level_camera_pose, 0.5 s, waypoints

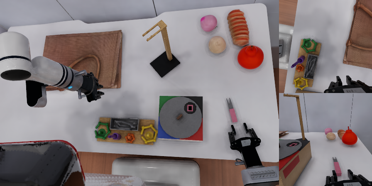R 163 801 76, -15 37 92, 99 0 16, 32. L -282 649 197, 13 99 7, -18 -4 98, 17. Camera 831, -21 94 26, 98 22 0
R541700269485537592599500516032 L429662299513599507482496598017

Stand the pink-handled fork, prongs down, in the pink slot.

R539704278485537592599500516034 L429662299512599507482495598017
